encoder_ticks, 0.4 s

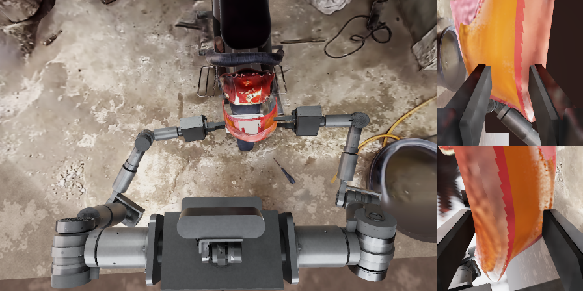R joints 125 -68 -85 -79 98 100 32, 446 -223 711, 8 98 -21, -15 -20 -97, 40. L joints -99 -89 123 -113 -71 52 -38, 439 -6 704, 15 -99 0, -1 0 100, 21. Camera 35 -2 1682, 31 1 -95, -1 -100 -1
3466,1274,1085,1149,3161,3187,2417,40,917,1041,3453,764,1239,2642,1614,21

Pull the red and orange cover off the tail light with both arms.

3461,1273,1087,1142,3162,3187,2423,22,920,1041,3456,762,1240,2643,1612,19
